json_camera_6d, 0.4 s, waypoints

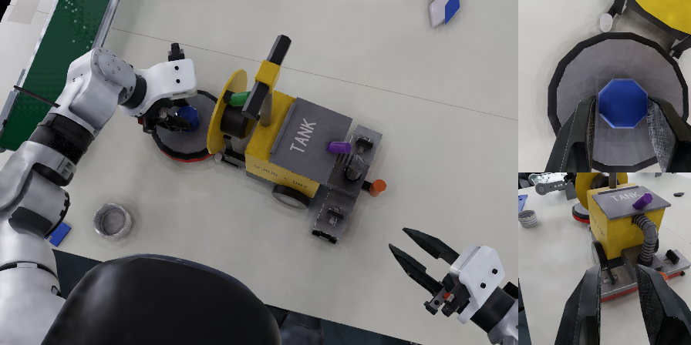R 177 87 594, -69 -57 44, 70 -68 23, 23. L -112 -89 756, 53 20 83, 16 93 -33, 34. Camera 761, 0 -28 -96
{"right": {"position": [0.177, 0.087, 0.594], "rotation": [-0.170, -0.470, -0.866, 0.700, -0.676, 0.229], "gripper": 0.023}, "left": {"position": [-0.112, -0.089, 0.756], "rotation": [0.836, -0.304, -0.457, 0.159, 0.931, -0.328], "gripper": 0.034}}

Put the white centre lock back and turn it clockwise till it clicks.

{"right": {"position": [0.177, 0.087, 0.594], "rotation": [-0.169, -0.470, -0.867, 0.701, -0.675, 0.230], "gripper": 0.024}, "left": {"position": [-0.115, -0.102, 0.758], "rotation": [0.848, -0.288, -0.444, 0.175, 0.945, -0.277], "gripper": 0.020}}
